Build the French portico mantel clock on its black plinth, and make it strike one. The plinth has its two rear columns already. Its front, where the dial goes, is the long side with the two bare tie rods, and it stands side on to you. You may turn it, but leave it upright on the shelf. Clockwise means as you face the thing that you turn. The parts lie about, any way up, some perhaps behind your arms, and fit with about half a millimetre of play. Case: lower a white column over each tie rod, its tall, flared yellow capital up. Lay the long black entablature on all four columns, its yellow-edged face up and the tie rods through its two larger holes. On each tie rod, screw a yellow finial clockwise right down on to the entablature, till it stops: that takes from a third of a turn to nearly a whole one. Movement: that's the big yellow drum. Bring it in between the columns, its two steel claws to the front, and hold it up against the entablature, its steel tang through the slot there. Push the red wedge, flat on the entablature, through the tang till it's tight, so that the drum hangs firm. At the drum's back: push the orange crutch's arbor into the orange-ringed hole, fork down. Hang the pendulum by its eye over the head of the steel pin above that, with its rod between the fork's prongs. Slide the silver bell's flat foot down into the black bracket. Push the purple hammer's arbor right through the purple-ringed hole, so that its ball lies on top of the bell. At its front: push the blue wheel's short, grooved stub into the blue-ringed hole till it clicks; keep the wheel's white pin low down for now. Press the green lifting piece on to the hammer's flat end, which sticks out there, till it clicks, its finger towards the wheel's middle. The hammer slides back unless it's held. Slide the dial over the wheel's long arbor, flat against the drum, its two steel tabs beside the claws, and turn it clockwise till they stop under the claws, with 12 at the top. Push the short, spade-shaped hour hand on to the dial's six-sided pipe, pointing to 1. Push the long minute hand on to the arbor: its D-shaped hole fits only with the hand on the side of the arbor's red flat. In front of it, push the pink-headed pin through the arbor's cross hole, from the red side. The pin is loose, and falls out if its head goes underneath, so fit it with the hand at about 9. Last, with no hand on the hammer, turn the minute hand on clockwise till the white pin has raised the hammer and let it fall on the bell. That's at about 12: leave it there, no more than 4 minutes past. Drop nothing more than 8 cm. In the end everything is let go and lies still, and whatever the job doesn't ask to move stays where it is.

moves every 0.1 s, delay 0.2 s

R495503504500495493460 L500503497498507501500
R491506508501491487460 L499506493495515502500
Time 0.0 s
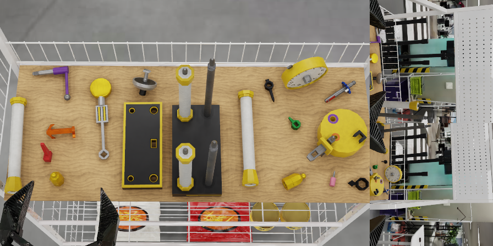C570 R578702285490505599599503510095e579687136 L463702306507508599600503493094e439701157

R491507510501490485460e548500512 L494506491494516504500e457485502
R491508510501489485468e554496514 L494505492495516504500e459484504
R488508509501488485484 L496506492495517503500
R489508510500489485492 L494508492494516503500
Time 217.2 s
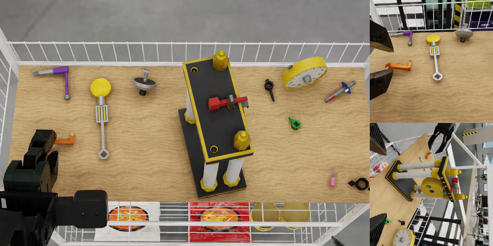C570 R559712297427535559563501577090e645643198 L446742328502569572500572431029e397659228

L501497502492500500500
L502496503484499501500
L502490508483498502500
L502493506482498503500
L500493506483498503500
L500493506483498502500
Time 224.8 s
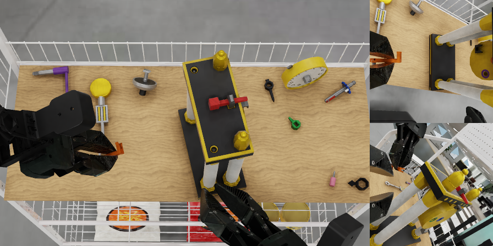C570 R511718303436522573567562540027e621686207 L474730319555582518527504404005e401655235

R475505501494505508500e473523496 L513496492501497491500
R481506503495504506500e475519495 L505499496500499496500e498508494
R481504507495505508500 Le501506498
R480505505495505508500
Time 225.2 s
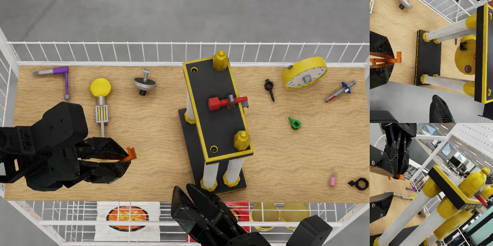C570 R501719304438521576562572530027e611694207 L480727316565573522530502405005e398657231

R488505503496504504500
R491505504498502502500
R492503506
R492503506499501501500
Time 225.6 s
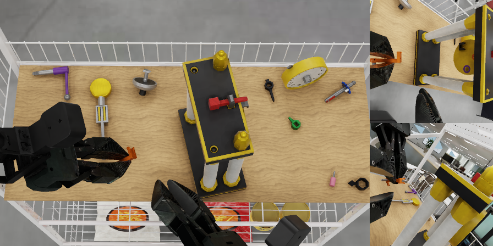C570 R494720306441521578557579522027e602699207 L480727316565572522531501405005e398659230

R493502505
R494502504
R495502505499500501500
R495502505
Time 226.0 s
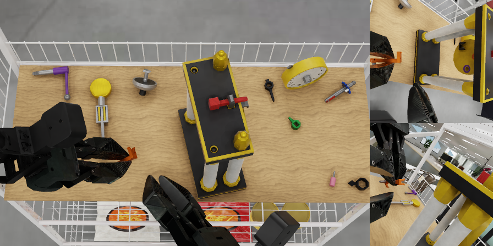C570 R491721308442521579556580521027e598701208 L480727316565572522530501405005e399659230

R495501504
R498500502
R499500501
hold
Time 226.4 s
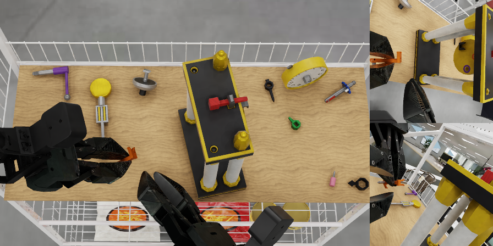C570 R489722310442521578556581520027e595701209 L480727316565572522530501405005e399659230

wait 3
R495502507500501501500
R490503513
R492502511
R495502509
R495503509
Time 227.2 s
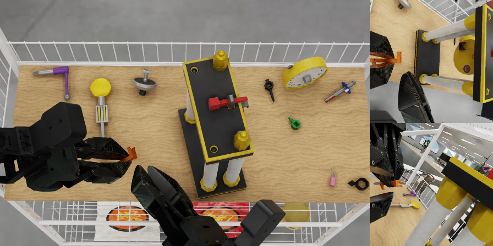C570 R486722313442520579555581520027e592702211 L480727316565572522530501405005e399659230

R495502508
R497501505
R497501505
R496501506
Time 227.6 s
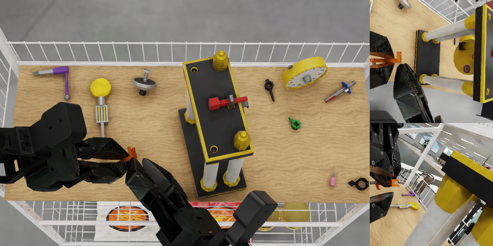C570 R484723316442520579555581520027e589702213 L480727316565572522530501405005e399659230

R497501505
R498501504
R499501504
R499500503
